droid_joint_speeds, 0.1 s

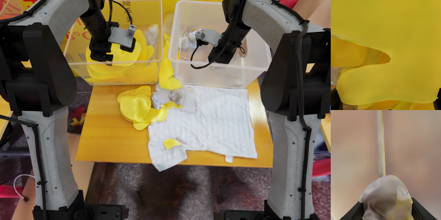R joints 7 142 127 -67 -8 -55, 506 -143 31, 11 16 -98, 89 -45 3, 43. L joints -1 137 126 -68 1 93, 514 225 71, 19 -2 -98, -98 6 -20, 88. Camera 48 9 551, 45 3 -89, 4 -100 -2

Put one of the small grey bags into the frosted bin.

[0.01, 0.03, -0.05, 0.07, 0.00, 0.01, 0.61, 0.00, -0.02, -0.14, 0.14, 0.00, 0.00, 0.14]
